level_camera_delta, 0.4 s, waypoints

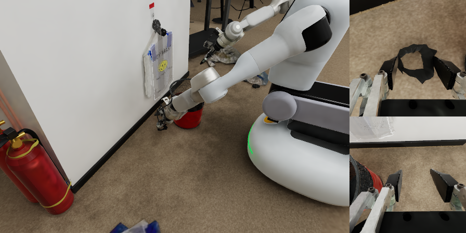R 188 657 1347, -51 81 30, 50 0 86, 48. L -85 921 992, -33 86 38, 76 1 65, 58. Camera 983, 0 65 76, 100 0 0

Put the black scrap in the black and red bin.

R500500500500500500502 L517363494497499497459
